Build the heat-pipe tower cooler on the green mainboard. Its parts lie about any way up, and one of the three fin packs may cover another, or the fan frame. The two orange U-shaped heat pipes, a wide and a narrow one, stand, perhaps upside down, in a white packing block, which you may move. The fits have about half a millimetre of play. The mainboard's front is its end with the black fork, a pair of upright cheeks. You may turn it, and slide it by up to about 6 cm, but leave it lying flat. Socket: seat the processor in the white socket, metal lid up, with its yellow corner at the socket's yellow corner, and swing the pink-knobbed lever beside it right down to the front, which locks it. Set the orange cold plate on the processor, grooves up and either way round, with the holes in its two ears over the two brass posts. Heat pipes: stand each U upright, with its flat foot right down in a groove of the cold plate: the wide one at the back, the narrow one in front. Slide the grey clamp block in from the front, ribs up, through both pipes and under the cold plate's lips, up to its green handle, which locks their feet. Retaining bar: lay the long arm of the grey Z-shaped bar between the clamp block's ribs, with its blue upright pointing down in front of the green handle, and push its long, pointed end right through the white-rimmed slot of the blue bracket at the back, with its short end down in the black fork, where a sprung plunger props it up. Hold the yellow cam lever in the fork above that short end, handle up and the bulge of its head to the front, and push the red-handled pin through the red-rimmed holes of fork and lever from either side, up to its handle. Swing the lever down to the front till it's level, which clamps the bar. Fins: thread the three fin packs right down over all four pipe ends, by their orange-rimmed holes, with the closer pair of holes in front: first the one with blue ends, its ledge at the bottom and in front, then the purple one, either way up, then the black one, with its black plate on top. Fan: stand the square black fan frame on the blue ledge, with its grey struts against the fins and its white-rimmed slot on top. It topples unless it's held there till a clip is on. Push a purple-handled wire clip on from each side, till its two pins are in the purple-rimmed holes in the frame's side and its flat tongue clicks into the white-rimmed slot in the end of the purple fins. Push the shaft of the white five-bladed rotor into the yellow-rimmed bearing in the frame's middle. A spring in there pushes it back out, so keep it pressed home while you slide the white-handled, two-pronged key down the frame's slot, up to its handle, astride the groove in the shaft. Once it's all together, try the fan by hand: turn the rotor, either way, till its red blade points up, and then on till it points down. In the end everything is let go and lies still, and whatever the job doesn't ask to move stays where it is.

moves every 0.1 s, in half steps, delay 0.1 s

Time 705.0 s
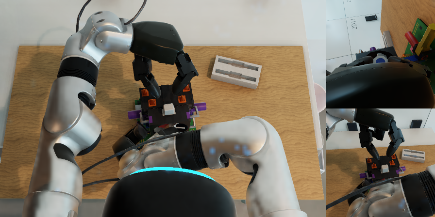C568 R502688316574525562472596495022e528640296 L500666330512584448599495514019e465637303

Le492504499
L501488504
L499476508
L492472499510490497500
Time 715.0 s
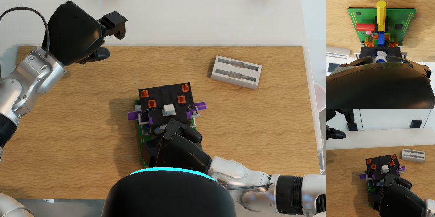C568 R501688315486571569401495486023e565653277 L475657349543582538565443550027e429641284

R500494503495500545490
R498494501493500546490
R497494502493500546490
R498494501493500546490
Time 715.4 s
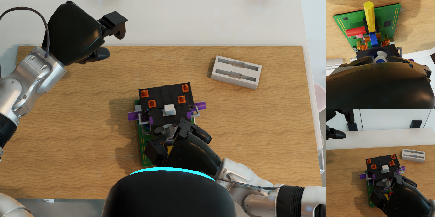C568 R501688315470568567405472486023e565656274 L475657349543582538565443550027e429641284

R500494503493500546490
R500494503495500548490
R498496501495500548490
R501496502493500546490
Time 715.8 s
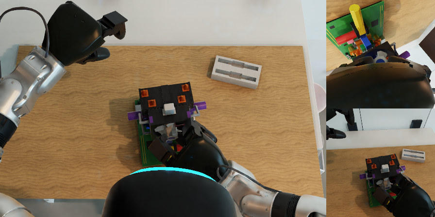C568 R501687315451558565418444488023e563661270 L475657349543582538565443550027e429641284

R501496502493500546490
R500496500493500546490
R500498500494500531490
R500498500497500515490
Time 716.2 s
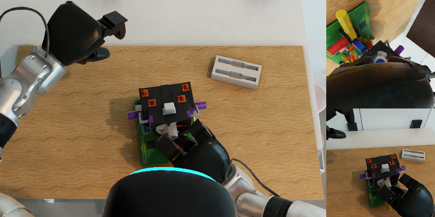C568 R501687315438547563434426490023e561665268 L475657349543582538565443550027e429641284

R499498498499500506490
hold
hold
R496498498
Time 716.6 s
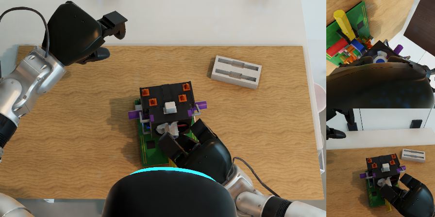C568 R501687315437546563435425490023e560665268 L475657349543582538565443550027e429641284

R496498498
hold
hold
hold
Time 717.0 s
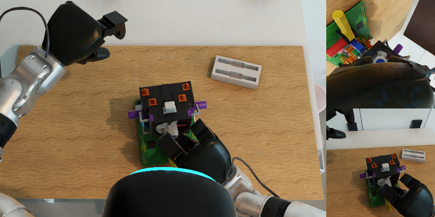C568 R501687315437546563435424490023e560665268 L475657349543582538565442550027e429641284

R499498498498498501520
R499498498498500501520
R499498498500500500516
R500502500499500498510
R500504500499500498508
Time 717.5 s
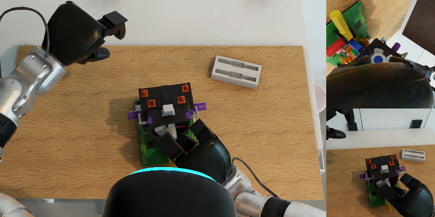C568 R500686315437545563436424490030e560665268 L475657349543582538565442550027e429641284

R502504499499500498506
R502502499499500498506
R500502500500500500505
R500502500500500500505
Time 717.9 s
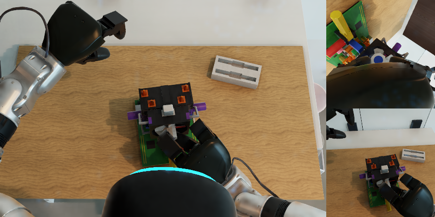C568 R500686315437546563436424491031e560665268 L475657349543582538565442550027e429641284

R502502499500500500505
R502502499500500500505
R500500500500500500505
R501500502501500492505
R501500502502500483505
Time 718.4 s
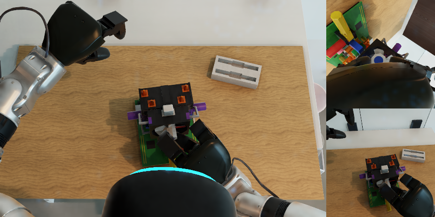C568 R501687316438547563435424491031e560665268 L475657349543582538565442550027e429641284

R497498500505498478505
R496496498505498478505
R496498498506498469505
R496498498507500464505
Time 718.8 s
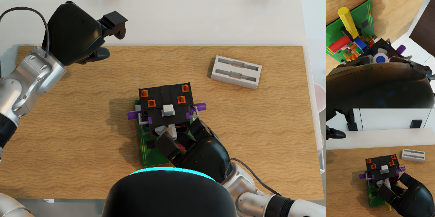C568 R501687316445554563424435490031e562663270 L475657349543582538565442550027e429641284

R495496497509498460505
R495496497509498460505
R496496498509500460505
R496496498509500460505
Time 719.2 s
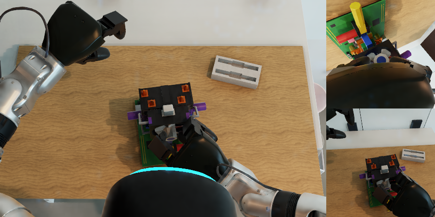C568 R501687316460564566411457488031e564658272 L475657349543582538565442550027e429641284

R498496497508500458505
R498496497508498458505
R496498495506498459505
R496498495506498459505
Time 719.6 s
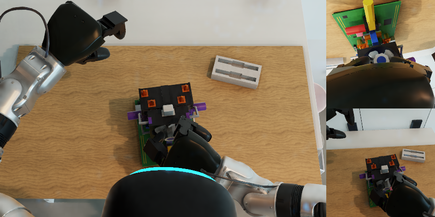C568 R501687316477570568403481487031e565654276 L475657349543582538565442550027e429641284

R498500497508500458505
R498500497508500458500
R499500498508500458500
R496498498506498459500
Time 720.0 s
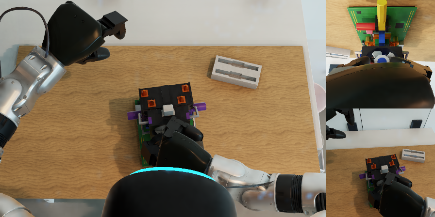C568 R501688316496571570401508487032e564650280 L475657349543582538565442550027e429641284

R496498498508498458500
R498498497508498458500
R498498497508498458500
R499498498508500458500
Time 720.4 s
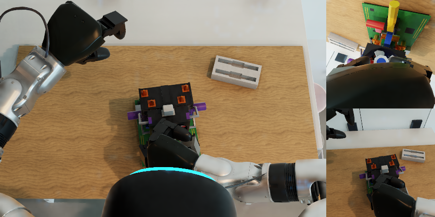C568 R501688315513567573407533487032e561647285 L475657349543582538565442550027e429641284

R500500500506500459500
R501500502506502459500
R501500502506502459500
R501500502506502457500
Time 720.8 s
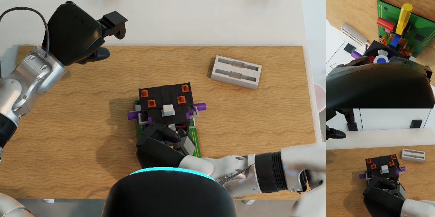C568 R501688315528559576418555488032e556644290 L475657349543582538565442550027e429641284

R505500503505502471500
R505500506503502485500
R505498506
R501494507
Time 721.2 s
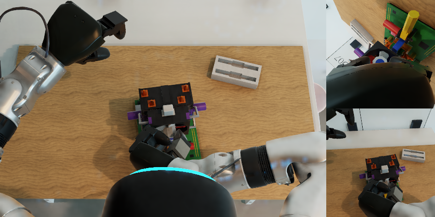C568 R501688315536554576425566488032e552643292 L475657349543582538565442550027e429641284

R499494506
R499494506
R498494504
R498496504
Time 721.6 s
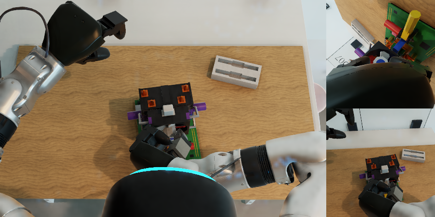C568 R501688315536553577426566489032e552643292 L475657349543582538565442550027e429641284

R498496504
R498498501
hold
hold
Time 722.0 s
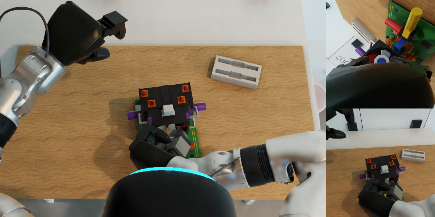C568 R501687316536553577425566490032e551642293 L475657349543582538565442550027e429641284

hold
R497500500
R498500501500500497500
R498502501500502497467
R501502502500502497467
R501500502500500497480
R500500500499500498482
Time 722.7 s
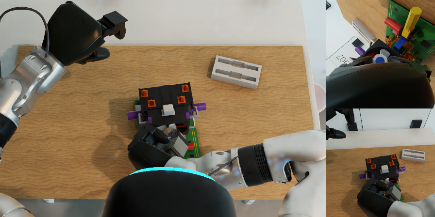C568 R501687316537552577426567490023e551642293 L475657349543582538565442550027e429641284

R500500500500500500482
R500500500500500500482
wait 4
R500498500498500517490
R500498500495500532490
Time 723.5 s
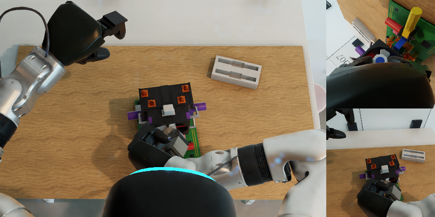C568 R501687316536554576425565490023e552643292 L475657349543582538565442550027e429641284

R499496498495500542490
R497496500497498544490
R497496500497498544490
R497496500497498544490
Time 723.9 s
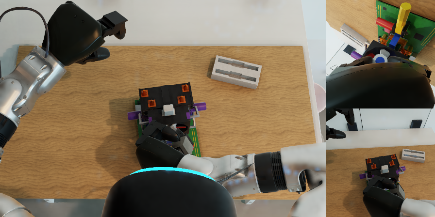C568 R501687316521564574411543488023e558645288 L475657349543582538565442550027e429641284

R497496500495498542490
R497496500497498544490
R499496498497498544490
R499496498497498544490
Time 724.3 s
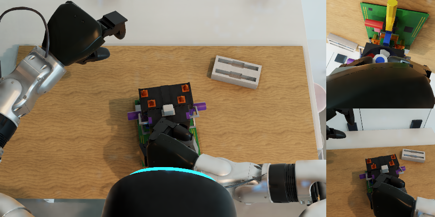C568 R501687316503570571402518487023e563649282 L475657349543582538565442550027e429641284

R499496498495498542490
R498496501494500543490
R498496501495500545490
R500496500495500545490
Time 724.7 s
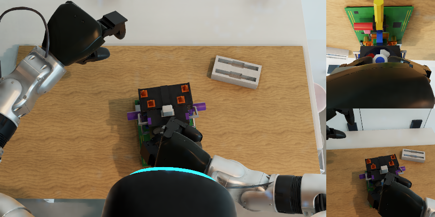C568 R500687315485571569401492487023e565653278 L475657349543582538565442550027e429641284

R500496500497500544490
R500494500495498545490
R500496500495498545490
R500496500495498545490
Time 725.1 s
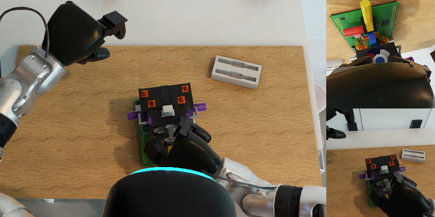C568 R500687315466567566407466487023e565657274 L475657349543582538565442550027e429641284

R500496500494500543490
R500496500494500543490
R500496500495500545490
R500496500497500544490
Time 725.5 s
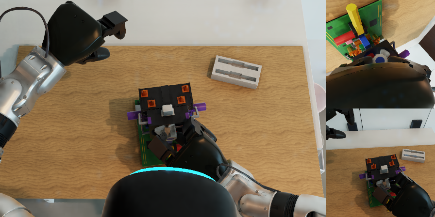C568 R500687316450558564419442489023e563661271 L475657349543582538565442550027e429641284

R502496499497500544490
R502496499494498543490
R502496499495498529490
R502498499498500514490
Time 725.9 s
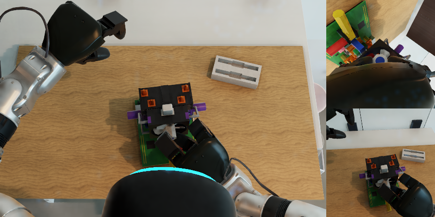C568 R500687316438547563435425492023e560665269 L475657349543582538565442550027e429641284

hold
R498498497
R498498497
R498496497
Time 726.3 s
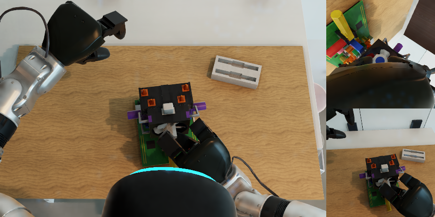C568 R500687316437546563436424492023e560665268 L475657349543582538565442550027e429641284

R499498496
R498498497
R498498497
hold
hold
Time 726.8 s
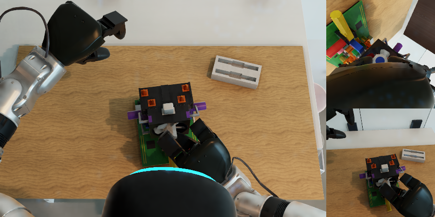C568 R500686316437546563436424492023e560665268 L475657349543582538565442550027e429641284

hold
hold
R499500498500498500520
R500500500500498500520
R500500500500500500516
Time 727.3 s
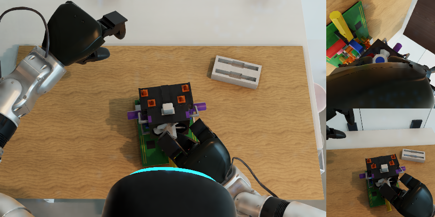C568 R500686315436544563437423491026e560665268 L475657349543582538565442550027e429641284

R501504502499500498510
R501504502499500498508
R501504502499500498506
R501502502499500498506
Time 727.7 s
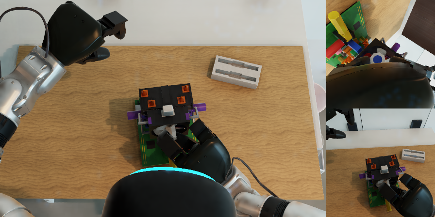C568 R500686315436545563437423491031e560665268 L475657349543582538565442550027e429641284

R501502502500500500505
R501500502500500500505
R503500500500502500505
R500498500500500500505
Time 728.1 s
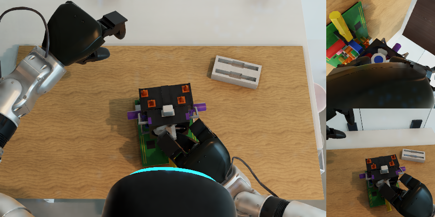C568 R500686316436545563437423491031e560665268 L475657349543582538565442550027e429641284

R500498500500500500505
R503500495500500500505
R506498488500500500505
R508496481500500500509
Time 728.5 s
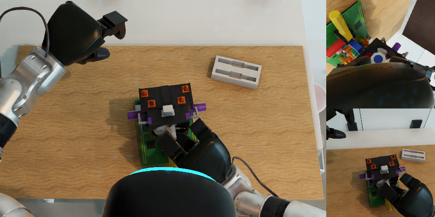C568 R501686315437545563437423491031e560665268 L475657349543582538565442550027e429641284

R508494475500500500509
R509492470500498500508
R509492470500498500506
R507494474500498500506
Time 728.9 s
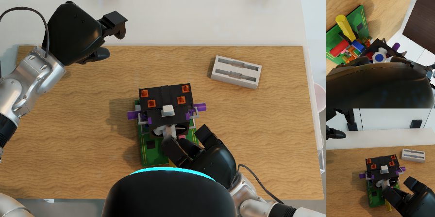C568 R503685311437545563437423492035e563664265 L475657349543582538565442550027e429641284

R505494478500500500505
R504496479500500500505
R505496481502498499505
R505498481502498499505
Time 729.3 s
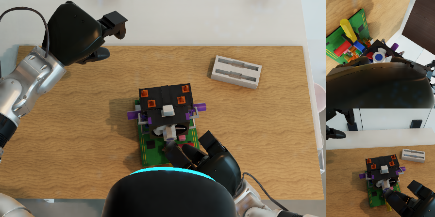C568 R504684308437545563437423492035e565663263 L475657349543582538565442550027e429641284

R507498479500498500505
R502498483500498500505
R500498490500498500505
R498500494
